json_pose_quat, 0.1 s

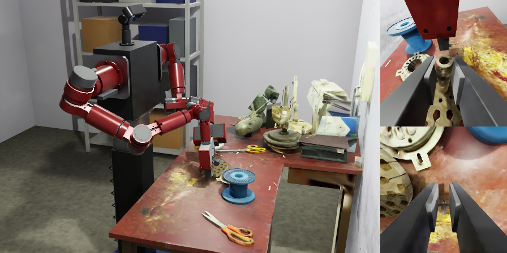R 467 -193 49, 8 2 -100, 18 -98 -1, 13. L 436 -81 99, 26 -81 -53, -96 -19 -19, 17. Camera 948 -1737 860, -32 88 -34, 94 34 0
{"right": {"position": [0.467, -0.193, 0.049], "rotation": [0.007, -0.995, -0.093, -0.043], "gripper": 0.013}, "left": {"position": [0.436, -0.081, 0.099], "rotation": [0.239, 0.646, -0.590, 0.422], "gripper": 0.017}}

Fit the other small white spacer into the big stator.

{"right": {"position": [0.451, -0.192, 0.054], "rotation": [0.030, -0.987, -0.100, -0.119], "gripper": 0.009}, "left": {"rotation": [0.238, 0.646, -0.590, 0.422], "gripper": 0.007}}
